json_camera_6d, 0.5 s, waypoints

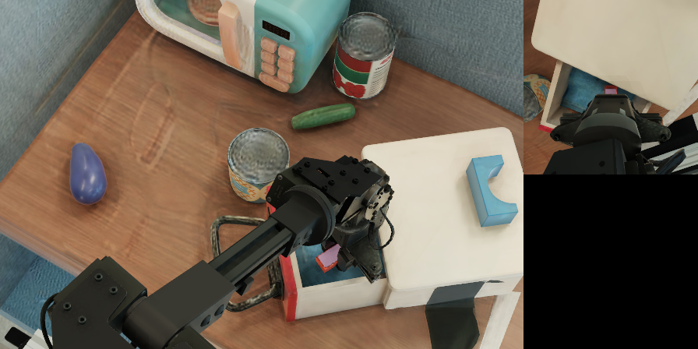R 76 73 828, 1 42 91, 55 76 -36, 15. Camera 853, 0 -43 -90
{"arm": {"position": [0.076, 0.073, 0.828], "rotation": [0.837, -0.501, 0.220, 0.547, 0.757, -0.357], "gripper": 0.015}}

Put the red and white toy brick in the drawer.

{"arm": {"position": [0.075, 0.077, 0.836], "rotation": [0.838, -0.498, 0.225, 0.546, 0.757, -0.359], "gripper": 0.028}}
